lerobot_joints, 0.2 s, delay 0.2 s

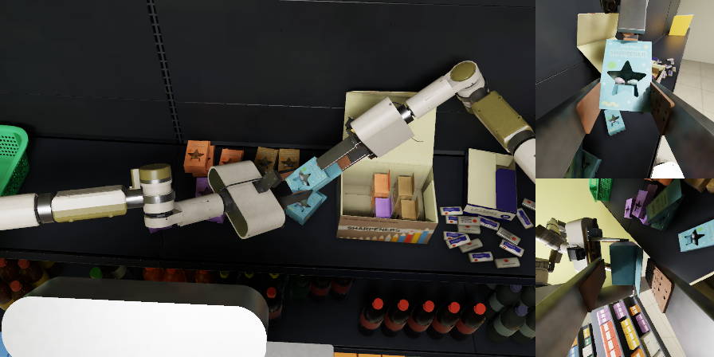R joints -13 64 -41 143 90 -23, 546 -172 242, -34 78 -53, 33 -43 -84, 47. L joints 23 72 -92 160 -24 131, 518 -112 213, 51 -78 -36, -85 -53 -6, 46. Camera -61 -82 1083, 56 3 -83, 5 -100 0
{"right_j1.pos": -13.5, "right_j2.pos": 64.2, "right_j3.pos": -41.1, "right_j4.pos": 143.3, "right_j5.pos": 89.8, "right_j6.pos": -23.0, "right_grip.pos": 56, "left_j1.pos": 23.2, "left_j2.pos": 72.1, "left_j3.pos": -92.1, "left_j4.pos": 160.4, "left_j5.pos": -23.6, "left_j6.pos": 131.2, "left_grip.pos": 55}

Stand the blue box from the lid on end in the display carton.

{"right_j1.pos": -13.9, "right_j2.pos": 64.4, "right_j3.pos": -41.8, "right_j4.pos": 143.3, "right_j5.pos": 89.2, "right_j6.pos": -22.8, "right_grip.pos": 46, "left_j1.pos": 22.7, "left_j2.pos": 73.2, "left_j3.pos": -91.4, "left_j4.pos": 160.2, "left_j5.pos": -24.4, "left_j6.pos": 131.2, "left_grip.pos": 53}
